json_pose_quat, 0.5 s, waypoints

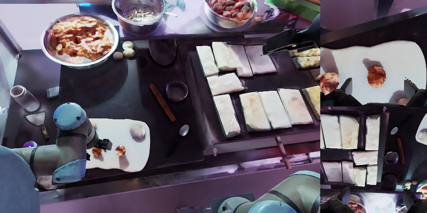R 376 -362 713, 45 1 -89, -2 100 0, 88. L 331 163 248, 0 0 -100, 27 96 0, 88. Camera 89 2 1056, 43 -14 -89, -15 -99 8
{"right": {"position": [0.376, -0.362, 0.713], "rotation": [0.234, -0.012, 0.972, 0.003], "gripper": 0.088}, "left": {"position": [0.331, 0.163, 0.248], "rotation": [0.001, 0.137, 0.991, 0.001], "gripper": 0.088}}

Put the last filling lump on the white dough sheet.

{"left": {"position": [0.333, 0.162, 0.274], "rotation": [0.002, 0.137, 0.991, 0.001]}}
